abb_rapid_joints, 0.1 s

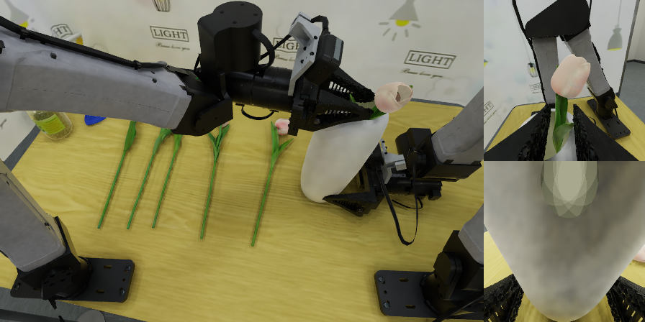R joints -2 114 25 1 -87 -86, 203 -147 40, 4 100 -6, 100 -4 -1, 87. L joints -52 100 58 40 50 9, 187 -140 262, -21 -98 -2, -97 21 -13, 28. Camera -90 -1 544, 55 5 -84, 5 -100 -3
T_ROB_R: MoveAbsJ [-2.0,113.8,25.4,1.3,-87.5,-86.4], vmax, fine, tool0;
T_ROB_R: g_MoveTo 87.2;
T_ROB_L: MoveAbsJ [-51.8,99.9,58.3,39.7,49.7,9.5], vmax, fine, tool0;
T_ROB_L: g_MoveTo 27.9;

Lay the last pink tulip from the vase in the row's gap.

T_ROB_R: MoveAbsJ [-1.9,114.0,25.6,1.7,-88.6,-86.4], vmax, fine, tool0;
T_ROB_R: g_MoveTo 80.8;
T_ROB_L: MoveAbsJ [-53.1,102.7,61.5,39.3,49.3,9.8], vmax, fine, tool0;
T_ROB_L: g_MoveTo 27.6;
